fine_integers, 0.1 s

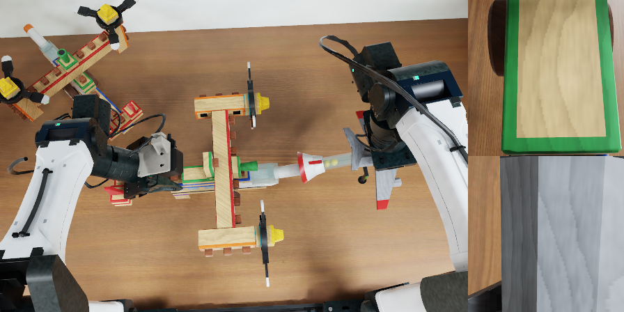R 275 -257 243, 5 -32 -95, -100 -5 -4, 34. L 267 137 182, 0 -71 -70, -100 -2 1, 32. Camera 30 27 893, 36 -1 -93, -5 -100 -1
27527,-25702,24296,21034,-20212,3842,3423,26660,13655,18238,17700,-17331,7333,3155

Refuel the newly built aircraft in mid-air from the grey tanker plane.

27129,-24679,22799,20834,-20071,3347,0,26663,13637,18261,17695,-17329,7339,0
